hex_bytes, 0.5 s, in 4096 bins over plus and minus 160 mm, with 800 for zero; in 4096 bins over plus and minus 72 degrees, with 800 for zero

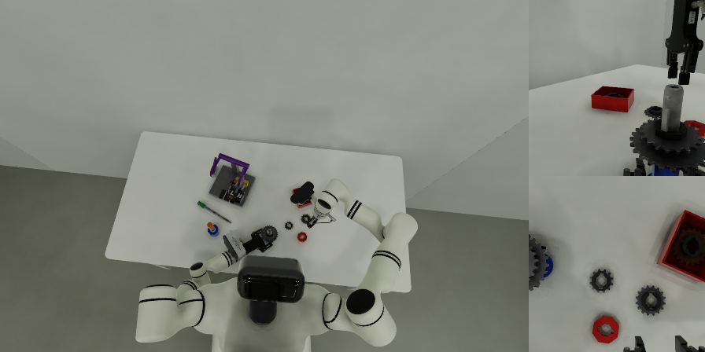R 208 1199 296, 0 100 0, 72 0 69, 37. L 26 1258 249, 78 35 51, 55 -1 -84, 43. Camera 1282, 1 92 38, 100 -1 0

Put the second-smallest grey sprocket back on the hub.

7FC8148088048017FF5B57FD8037FF7FE7FF803463
